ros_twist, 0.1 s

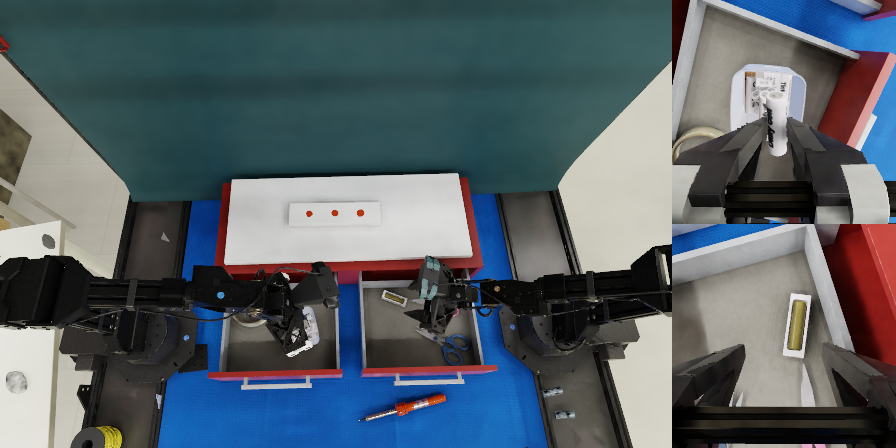R 65 -143 76, 14 64 -75, 97 -26 -4, 57. L 3 104 177, 1 -27 -96, -94 -34 9, 12. Camera -158 30 1012, 41 0 -91, -2 -100 0

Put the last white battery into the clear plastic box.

right_twist: {linear: {x: -0.002, y: 0.001, z: -0.003}, angular: {x: 0.00, y: 0.00, z: 0.00}}
right_gripper: {position: 0.056}
left_twist: {linear: {x: 0.000, y: 0.007, z: 0.003}, angular: {x: 0.00, y: 0.00, z: 0.00}}
left_gripper: {position: 0.007}
